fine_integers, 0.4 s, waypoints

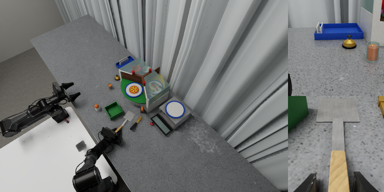R 237 -96 9, 85 30 -43, 34 -94 1, 30. L 177 312 93, 100 -5 -6, -5 -100 0, 100. Camera 111 -516 1065, 34 41 -84, 77 -64 0
23718,-9636,923,-24813,-4358,-15627,3035,17712,31200,9288,22565,-559,21349,9980

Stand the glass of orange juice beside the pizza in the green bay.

23895,-9779,1285,-24707,-4144,-15839,3158,17715,31195,9290,22565,-567,21350,9980
